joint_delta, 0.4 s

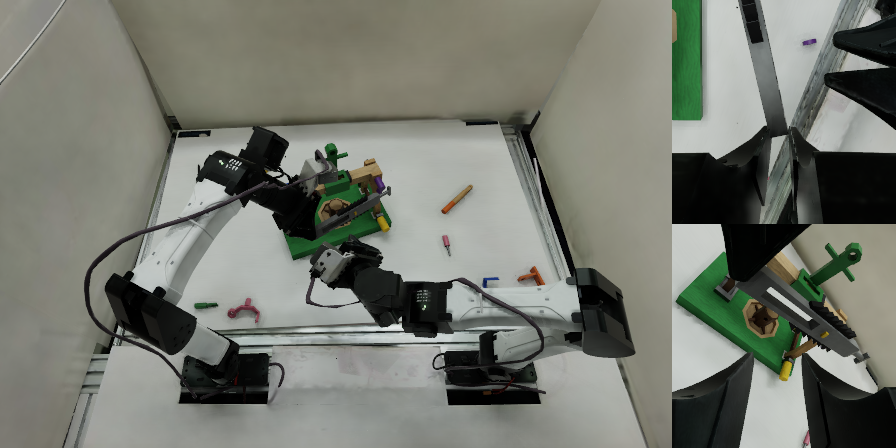R joints 80 73 49 8 47 -29, 193 20 257, 84 51 -19, 50 -57 65, 38. L joints -28 85 91 -71 34 24, 228 92 269, 6 -66 -75, -87 -40 29, 15. Camera -191 23 964, 53 2 -85, -1 -100 -3

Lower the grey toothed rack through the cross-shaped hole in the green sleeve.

R545491462493448419501 L613467446356505644485
